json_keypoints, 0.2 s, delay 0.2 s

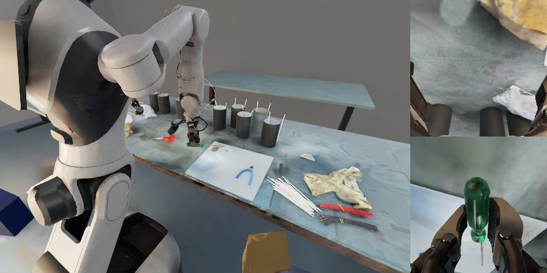R 345 -156 70, 0 1 -100, 92 40 0, 23. L 370 340 136, 0 0 -100, -8 100 0, 120. Camera -315 -642 592, 73 46 -50, 52 -85 -1
{"right": {"points": [344.6, -156.8, 190.2, 325.0, -164.4, 70.1, 364.5, -147.3, 70.3]}, "left": {"points": [370.1, 340.3, 256.0, 364.3, 410.0, 135.9, 375.0, 270.2, 136.1]}}

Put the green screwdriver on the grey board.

{"right": {"points": [332.1, -201.2, 186.1, 324.9, -209.9, 66.1, 339.1, -192.0, 66.2]}, "left": {"points": [370.1, 340.4, 256.0, 364.3, 410.3, 135.9, 375.0, 270.2, 136.1]}}
